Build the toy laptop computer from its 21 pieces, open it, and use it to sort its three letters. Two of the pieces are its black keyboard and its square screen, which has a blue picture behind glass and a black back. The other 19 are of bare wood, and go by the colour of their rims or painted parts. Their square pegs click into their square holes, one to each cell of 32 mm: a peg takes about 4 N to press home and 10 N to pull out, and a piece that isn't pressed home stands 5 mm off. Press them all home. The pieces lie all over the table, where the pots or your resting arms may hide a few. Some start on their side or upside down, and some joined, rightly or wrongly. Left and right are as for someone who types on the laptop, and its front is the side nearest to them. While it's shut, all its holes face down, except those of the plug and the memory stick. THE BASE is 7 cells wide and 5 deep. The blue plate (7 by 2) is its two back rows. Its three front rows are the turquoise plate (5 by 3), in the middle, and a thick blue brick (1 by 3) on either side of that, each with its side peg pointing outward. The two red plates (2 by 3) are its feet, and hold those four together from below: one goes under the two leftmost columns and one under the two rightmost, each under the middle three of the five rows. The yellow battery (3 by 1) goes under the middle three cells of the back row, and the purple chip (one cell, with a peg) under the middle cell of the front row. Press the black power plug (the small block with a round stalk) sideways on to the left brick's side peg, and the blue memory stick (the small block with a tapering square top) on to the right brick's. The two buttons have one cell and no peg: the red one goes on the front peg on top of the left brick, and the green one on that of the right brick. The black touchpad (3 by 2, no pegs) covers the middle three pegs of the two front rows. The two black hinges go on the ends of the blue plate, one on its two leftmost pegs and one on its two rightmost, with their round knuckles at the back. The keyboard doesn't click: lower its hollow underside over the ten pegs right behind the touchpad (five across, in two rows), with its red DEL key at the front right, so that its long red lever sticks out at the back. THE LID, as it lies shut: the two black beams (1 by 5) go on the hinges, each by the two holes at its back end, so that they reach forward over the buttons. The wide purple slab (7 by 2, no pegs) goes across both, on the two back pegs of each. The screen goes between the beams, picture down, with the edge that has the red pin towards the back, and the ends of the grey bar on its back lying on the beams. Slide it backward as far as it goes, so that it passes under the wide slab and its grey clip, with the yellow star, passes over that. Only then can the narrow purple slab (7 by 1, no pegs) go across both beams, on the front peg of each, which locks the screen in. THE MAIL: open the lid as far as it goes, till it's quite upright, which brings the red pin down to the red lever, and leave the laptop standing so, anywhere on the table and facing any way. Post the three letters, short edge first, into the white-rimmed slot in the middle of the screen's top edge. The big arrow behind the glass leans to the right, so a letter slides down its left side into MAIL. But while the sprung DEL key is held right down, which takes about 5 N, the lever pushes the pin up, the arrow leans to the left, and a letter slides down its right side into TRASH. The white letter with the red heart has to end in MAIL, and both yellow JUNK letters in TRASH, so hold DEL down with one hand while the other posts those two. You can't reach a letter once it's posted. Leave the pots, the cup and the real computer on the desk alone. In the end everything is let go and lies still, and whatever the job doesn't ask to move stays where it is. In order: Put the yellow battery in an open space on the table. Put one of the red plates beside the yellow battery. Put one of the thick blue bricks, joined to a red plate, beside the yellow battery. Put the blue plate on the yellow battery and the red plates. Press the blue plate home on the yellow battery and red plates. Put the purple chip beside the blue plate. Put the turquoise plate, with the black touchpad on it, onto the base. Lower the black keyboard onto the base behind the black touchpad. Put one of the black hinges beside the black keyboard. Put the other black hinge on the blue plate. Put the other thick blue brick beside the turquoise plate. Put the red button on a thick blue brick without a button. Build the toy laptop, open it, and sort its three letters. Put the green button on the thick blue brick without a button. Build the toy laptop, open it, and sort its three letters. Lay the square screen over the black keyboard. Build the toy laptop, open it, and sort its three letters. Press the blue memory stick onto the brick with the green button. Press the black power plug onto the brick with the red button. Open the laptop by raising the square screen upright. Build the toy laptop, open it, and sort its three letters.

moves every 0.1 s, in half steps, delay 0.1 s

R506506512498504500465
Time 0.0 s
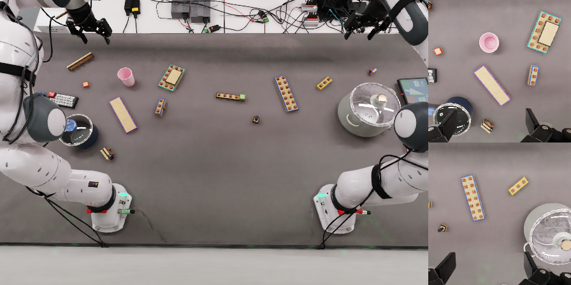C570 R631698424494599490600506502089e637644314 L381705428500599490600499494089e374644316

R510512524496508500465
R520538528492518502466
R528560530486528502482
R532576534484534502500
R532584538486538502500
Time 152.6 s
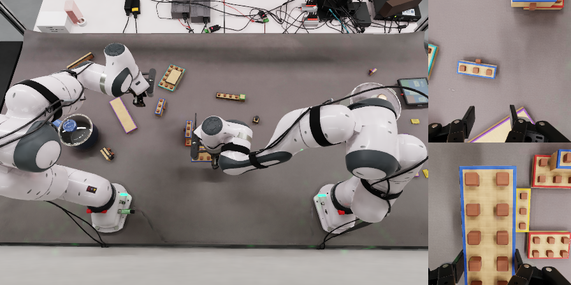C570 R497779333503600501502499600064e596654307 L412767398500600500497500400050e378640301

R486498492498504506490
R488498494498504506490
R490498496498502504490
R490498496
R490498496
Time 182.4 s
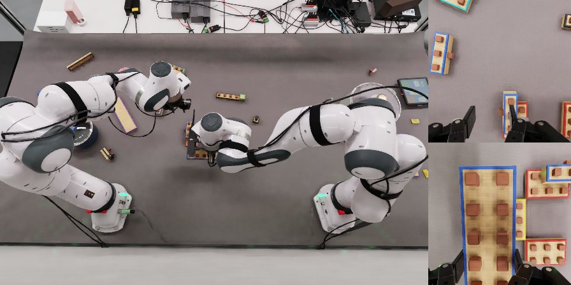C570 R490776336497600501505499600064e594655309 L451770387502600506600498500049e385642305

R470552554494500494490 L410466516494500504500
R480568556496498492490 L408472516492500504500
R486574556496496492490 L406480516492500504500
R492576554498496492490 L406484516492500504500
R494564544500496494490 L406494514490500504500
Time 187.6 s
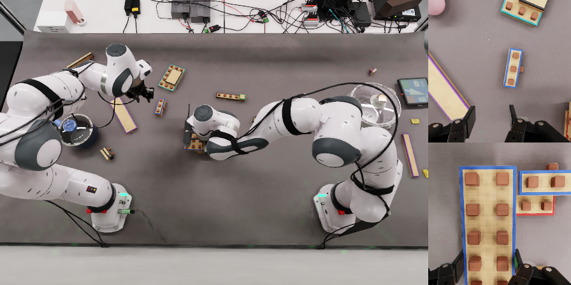C570 R486795351500600501503499600064e583668318 L412768399499600500600501498049e378641302

R504522494
R502522498
R500520502
R498520508
R496518512
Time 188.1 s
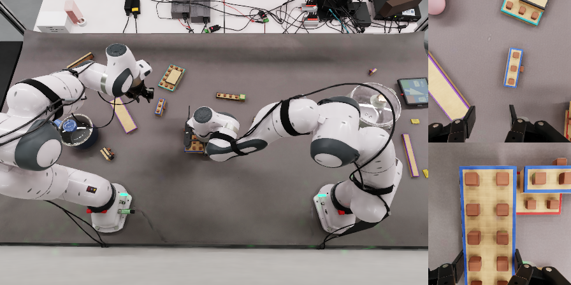C570 R487798350502600500502500600064e582669318 L412768399499600499600501498049e378641302

R496520512
R494520512
R492516510
R488512510
R486510510
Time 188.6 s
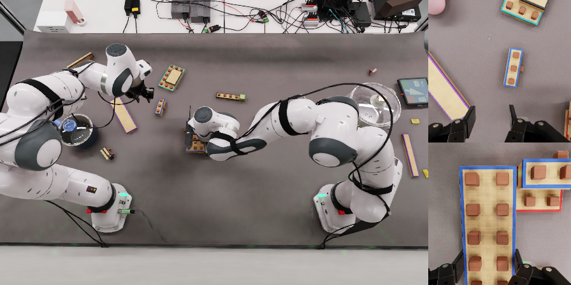C570 R488800351503600500502500600064e582670319 L412768399499600499600501498049e378641302

R486508510
R488508508
R490508508
R490508506
R492508506
R490508506
R492508506
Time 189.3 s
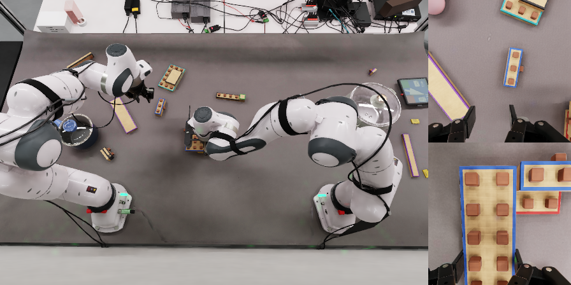C570 R487800352502600500502500600064e581670319 L412768399499600499600501498049e378641302

R492506506
R492506506
R492506504
R494506504
R494506504
R494506504
R494504504
R494504504
R494504504
R496504504
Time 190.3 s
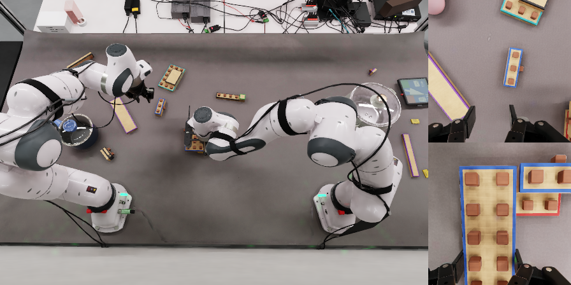C570 R486801352502600501502499600064e581671319 L412768399499600499600501498049e378641302

R496504504
R496504504
R496504504
R496504504
R496502502
R498502502
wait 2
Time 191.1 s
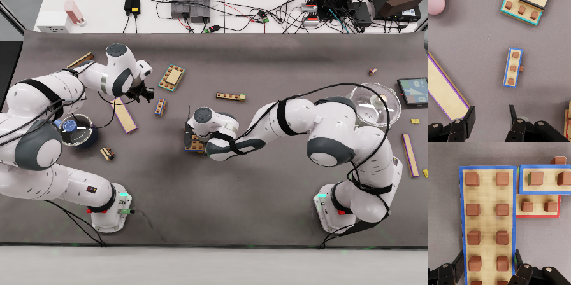C570 R486801353501600501502499600064e581671320 L412768399499600500600501498049e378641302

hold
hold
R500500502
hold
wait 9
R500500496
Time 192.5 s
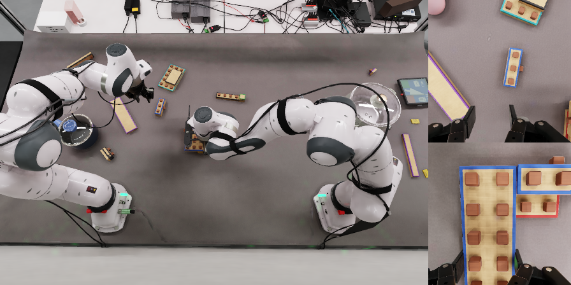C570 R486801353501600501502499600064e581671320 L412768399499600500600501498049e378641301

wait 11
R502500500
hold
hold
hold
hold
hold
hold
hold
hold
hold
hold
R502500502
hold
hold
hold
hold
R502502500
R502506500
R500506500
R500508500
R500508502
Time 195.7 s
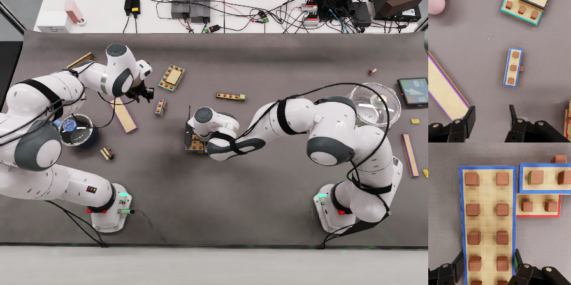C570 R486802353501600501502499600064e581671320 L412768398499600499600501498049e378641301

R500510500
R500508500
R500508500
R500508500
R500506500
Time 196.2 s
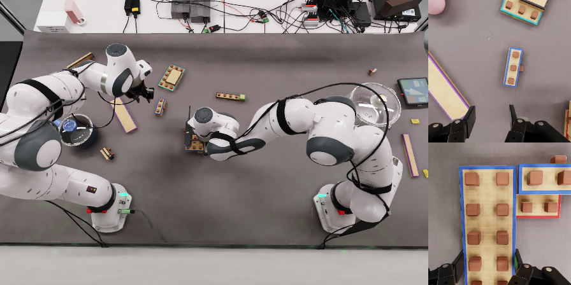C570 R486802353501600501502499600064e581672320 L412768398499600499600501498049e378641301

R500504502
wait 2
R504532498
R508562496498500496490
R514588492496500494490
R514594492496500494490
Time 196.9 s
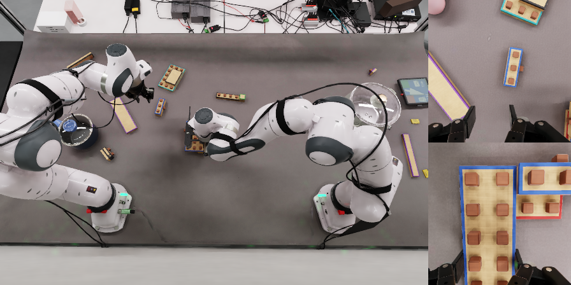C570 R486803353500600501502499600064e580672320 L412768398499600499600501498049e378641301

R508612496498500496490
R502628500500500500490
R500628500
R502624500
R504618498
R500500500500500500490
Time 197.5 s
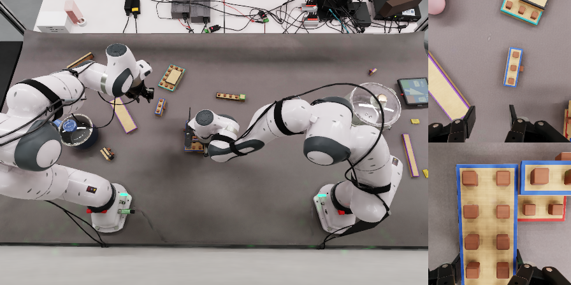C570 R485806353499600502502498600065e580673321 L412768398499600499600501498049e378641301

R500500500
R496492504
R498494504
R498494504
R502524502
R506554498498500496490
R508582496496500494490
R510590496496500494490
R504620498498500498490
R498648502
R498646502
R500640502
